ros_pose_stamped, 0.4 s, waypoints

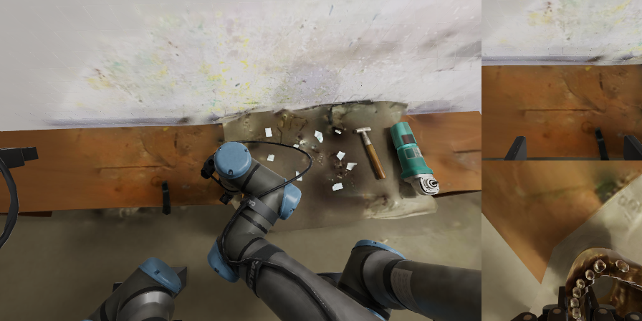R 364 -29 62, 0 0 -100, 80 -60 0, 18. L 375 355 423, 50 0 -87, 1 -100 0, 87. Camera 240 -38 736, 33 -2 -95, -4 -100 1
right_pose: {position: {x: 0.3638, y: -0.0294, z: 0.0624}, orientation: {x: -0.893, y: -0.450, z: 0.000, w: 0.002}}
right_gripper: {position: 0.0180}
left_pose: {position: {x: 0.3750, y: 0.3551, z: 0.4230}, orientation: {x: -0.966, y: -0.003, z: -0.258, w: 0.001}}
left_gripper: {position: 0.0869}

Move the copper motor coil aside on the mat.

right_pose: {position: {x: 0.3635, y: -0.0305, z: 0.0386}, orientation: {x: -0.893, y: -0.450, z: 0.001, w: 0.002}}
right_gripper: {position: 0.0000}
left_gripper: {position: 0.0876}
